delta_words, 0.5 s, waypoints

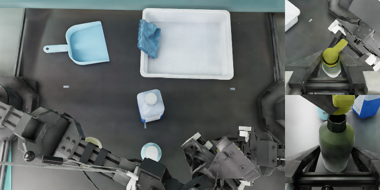R 200 733 32, -90 41 12, 13 1 99, 53. L 196 638 34, 60 62 50, 63 2 -77, 25. Camera 803, -1 97 26, 100 1 0

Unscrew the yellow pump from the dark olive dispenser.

R right 1 near 1 tipaway 1 open 12 L left 8 near 25 tipnear 1 cw 5 close 13
